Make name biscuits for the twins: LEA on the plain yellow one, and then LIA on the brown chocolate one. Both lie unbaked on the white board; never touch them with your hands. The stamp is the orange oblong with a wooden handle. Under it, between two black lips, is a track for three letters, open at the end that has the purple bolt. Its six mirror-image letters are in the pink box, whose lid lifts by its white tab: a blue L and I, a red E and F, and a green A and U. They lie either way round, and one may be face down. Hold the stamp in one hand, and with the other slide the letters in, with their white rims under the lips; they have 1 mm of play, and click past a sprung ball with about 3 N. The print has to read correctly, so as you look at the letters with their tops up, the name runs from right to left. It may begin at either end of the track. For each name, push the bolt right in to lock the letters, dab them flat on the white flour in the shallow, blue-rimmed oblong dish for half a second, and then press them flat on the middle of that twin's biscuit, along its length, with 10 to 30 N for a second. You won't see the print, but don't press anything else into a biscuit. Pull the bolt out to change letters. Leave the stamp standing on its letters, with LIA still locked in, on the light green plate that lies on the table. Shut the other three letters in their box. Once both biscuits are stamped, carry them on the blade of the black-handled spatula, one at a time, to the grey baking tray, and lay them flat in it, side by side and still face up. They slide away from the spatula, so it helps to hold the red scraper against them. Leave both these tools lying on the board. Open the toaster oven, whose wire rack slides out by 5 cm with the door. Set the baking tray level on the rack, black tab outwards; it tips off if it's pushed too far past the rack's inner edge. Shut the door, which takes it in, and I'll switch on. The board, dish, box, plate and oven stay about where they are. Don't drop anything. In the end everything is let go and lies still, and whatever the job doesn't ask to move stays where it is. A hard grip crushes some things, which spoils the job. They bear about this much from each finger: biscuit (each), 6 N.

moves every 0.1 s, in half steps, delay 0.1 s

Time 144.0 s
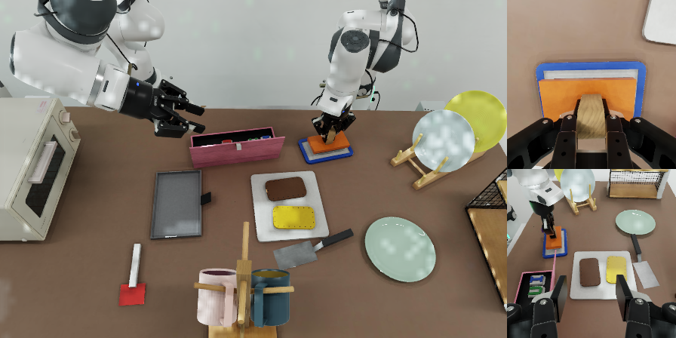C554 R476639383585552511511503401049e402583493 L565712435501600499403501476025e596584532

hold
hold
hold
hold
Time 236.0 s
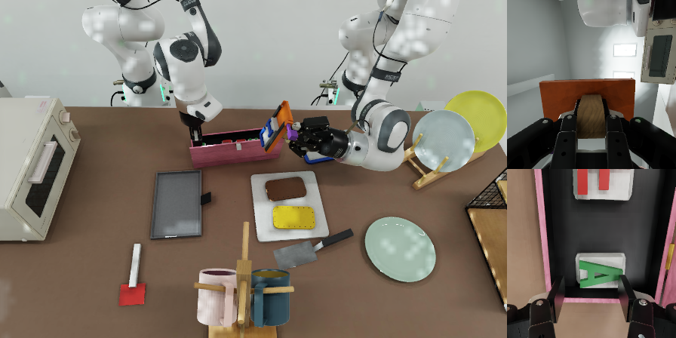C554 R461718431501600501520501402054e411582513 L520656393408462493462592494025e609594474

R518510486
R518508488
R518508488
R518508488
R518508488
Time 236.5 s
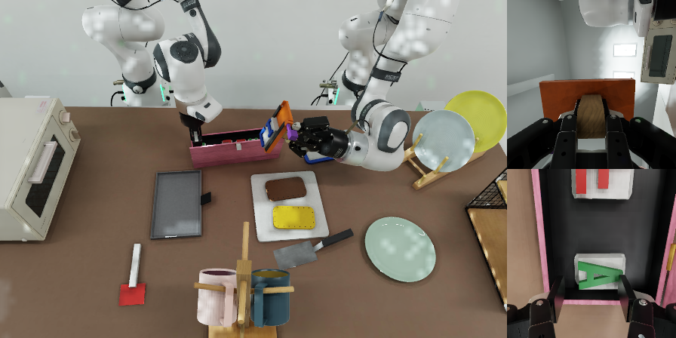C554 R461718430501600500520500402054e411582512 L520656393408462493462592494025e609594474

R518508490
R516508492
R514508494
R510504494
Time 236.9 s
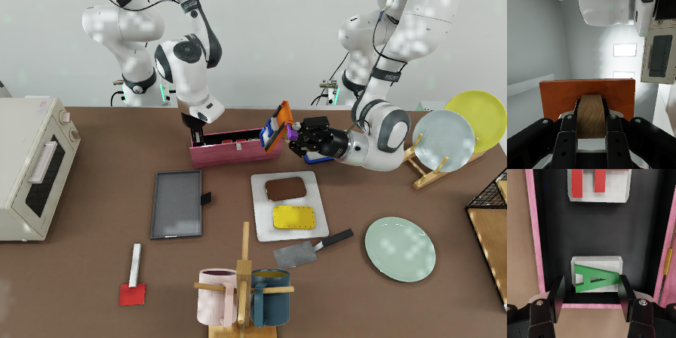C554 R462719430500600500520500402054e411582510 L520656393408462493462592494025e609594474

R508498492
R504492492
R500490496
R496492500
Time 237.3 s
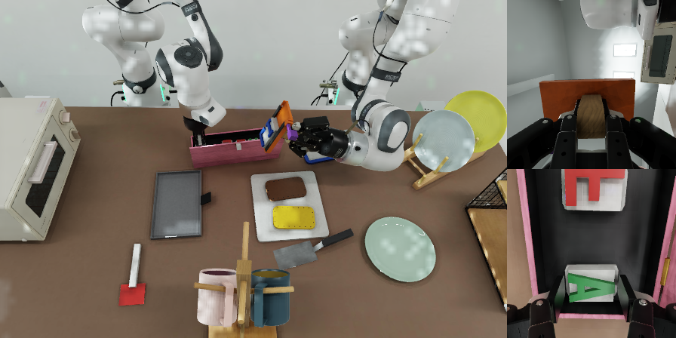C554 R464720428501600501520501402054e411582507 L520656393408462493462592494025e609594474

R494494504
R494496504
R494496504
R494496504
R494496504
R494496504
R494496504
R496496504
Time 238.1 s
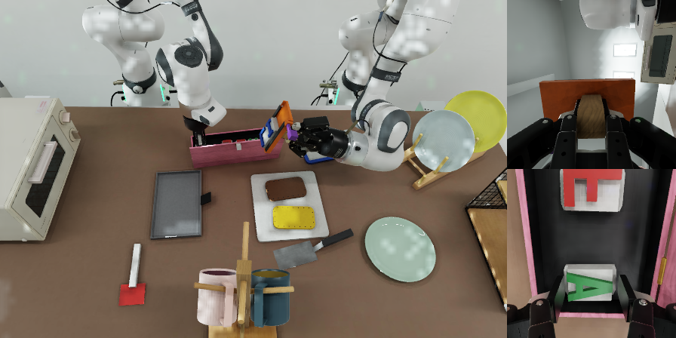C554 R464720429501600501520501402054e411582507 L520656393408462493462592494025e609594474

R496498504
R498500504
R498502504
R500502504
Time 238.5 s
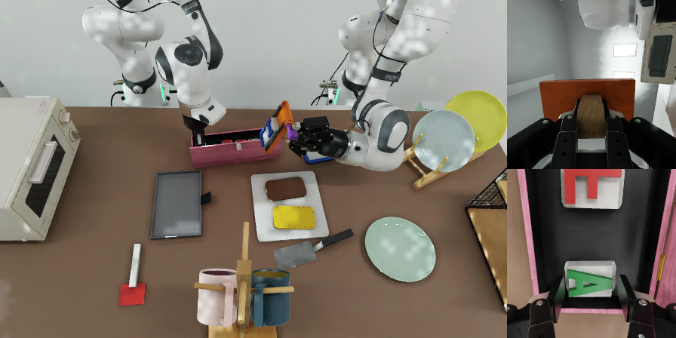C554 R463719429501600500520500402054e411582508 L520656393408462493462592494025e609594474

hold
hold
hold
hold
R502502500
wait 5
R502502498500500500460
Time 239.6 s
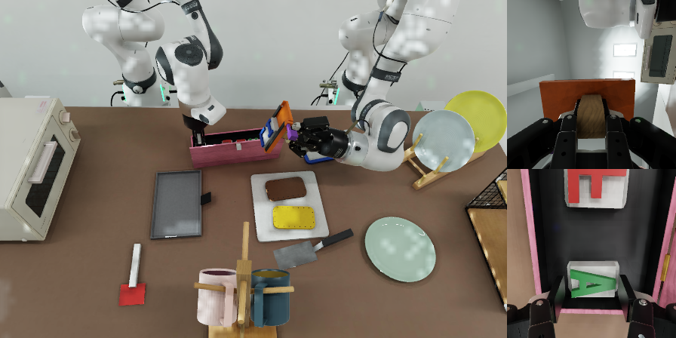C554 R463719429500600500520500402054e411582508 L520656393408462493462592494025e609594474

R502502498500500500460
R502502498500500500460
R502502498500500500460
R502502498500500500460
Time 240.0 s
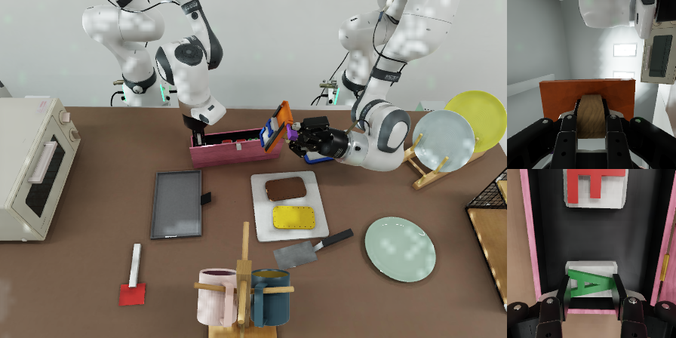C554 R463719429500600500520500402042e411582509 L520656393408462493462592494025e609594474

R500502500500500500460
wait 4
R500470502
R500440504
R500394510
R504354516502500498490
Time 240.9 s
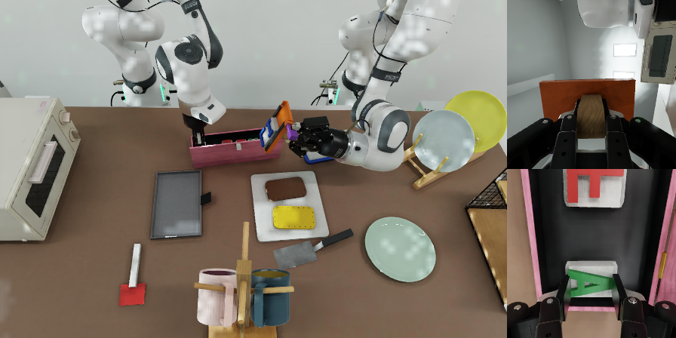C554 R463717429500600500520500402042e411582511 L520656393408462493462592494025e609594474

R522332506502500484490
R538326497504498472490
R554342481507498458490
R565364469511498450490
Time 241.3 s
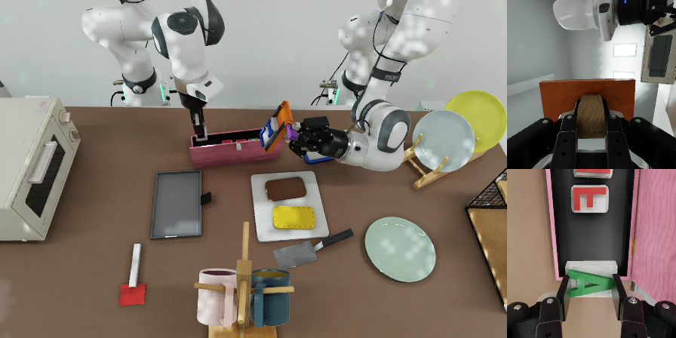C554 R465696428506600500517499402042e407583524 L520656393408462493462592494025e609594474

R573380459513496446490
R579390455515496444490
R583392453515496442490
R589392451515494442490
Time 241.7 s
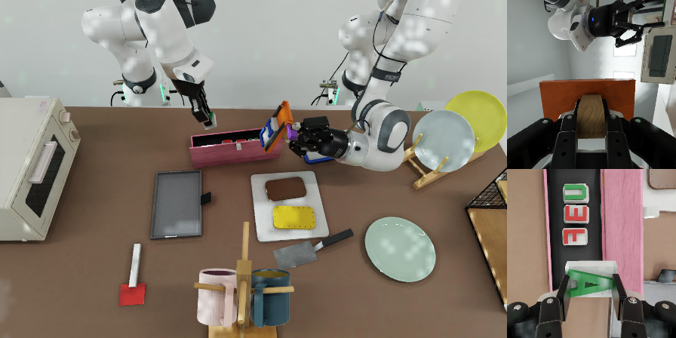C554 R475676422534594502514497401042e403583526 L520656393408462493462592494025e609594474

R591392447515494442490
R591390445513494442490
R591390443513494442490
R589388441513494440490
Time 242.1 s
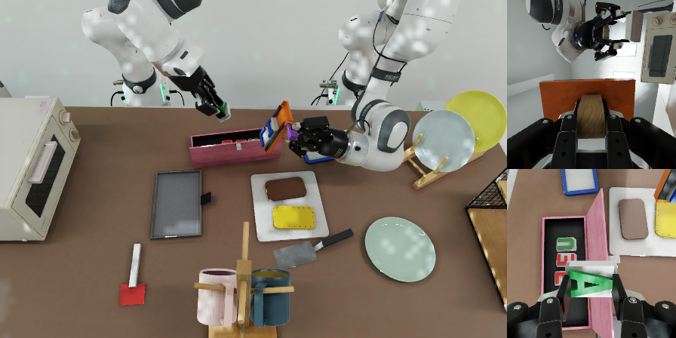C554 R486661415558581506512498401042e402582520 L520656393408462493462592494025e609594474

R589386441511494440490
R587384439509494440490
R587384439509494440490
R587382439509494440490
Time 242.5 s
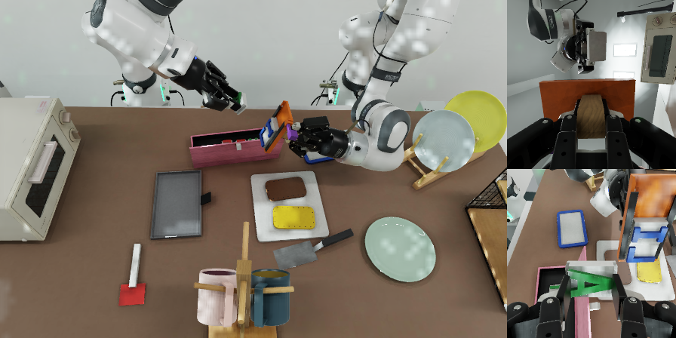C554 R495648409576565508511500401042e402581513 L520656393408462493462592494025e609594474

R587400437507494448490
R585418439505494456490
R581436443503494464490
R569450453500494472490
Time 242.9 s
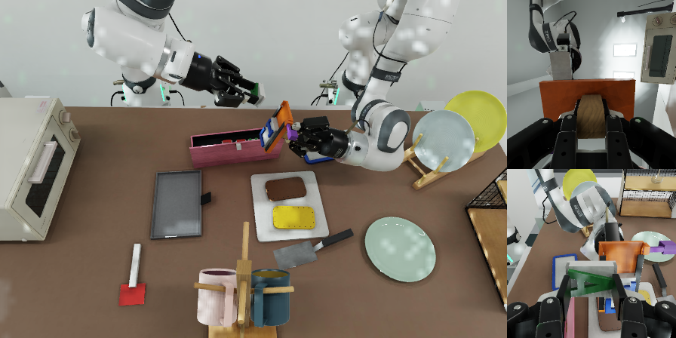C554 R506635401588547510510502401042e403582505 L520656393408462493462592494025e609594474

R561466461498494478490
R553476469496496484490
R548482475496496486490
R544484477496498488490
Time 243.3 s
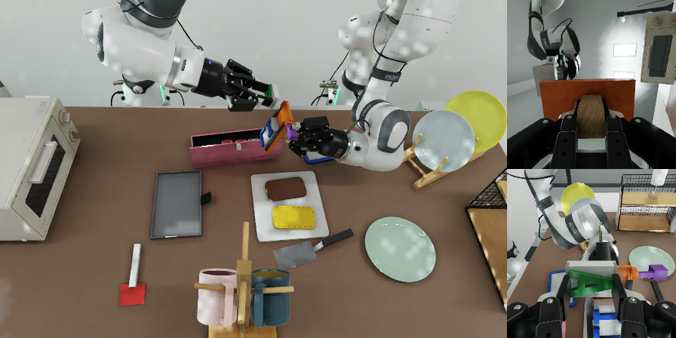C554 R512634398590541512511503401042e406583499 L520656393408462493462592494025e609594474

R540484477496498490490
R538484477496498490490
R536484477496498490490
R536484477496498490490
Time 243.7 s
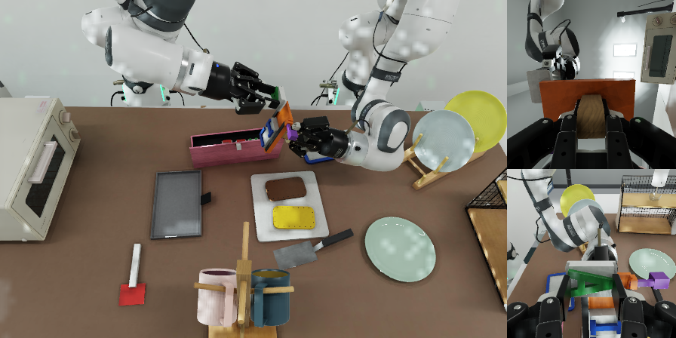C554 R516634397591541512512503401042e407583496 L520656393408462493462592494025e609594474

R534486477496500490490
R530484478496500490490
R524482482496500490490
R520480484496498490490
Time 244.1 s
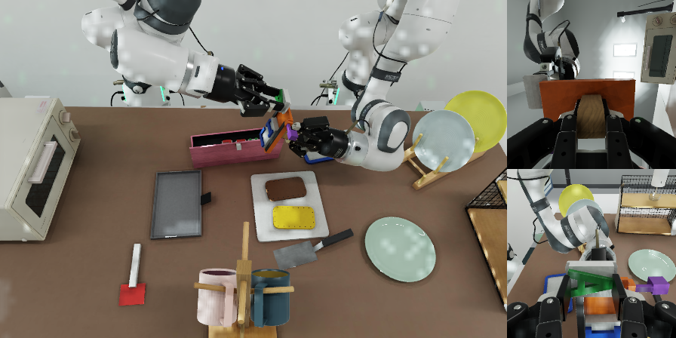C554 R518635396591541512512503401042e408584495 L520656393408462493462592494025e609594474

R518478484496498490490
R518478484496498490490
R518480484496498490490
R514484486496498492490
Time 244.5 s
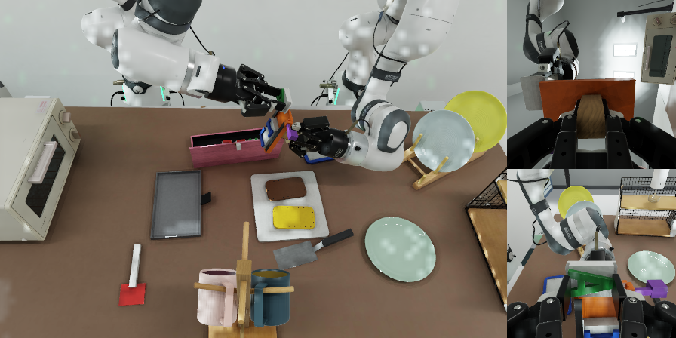C554 R519634396591540512512502401042e408584494 L520656393408462493462592494025e609594474

R510492490498498494490
R504496494
hold
R498498502
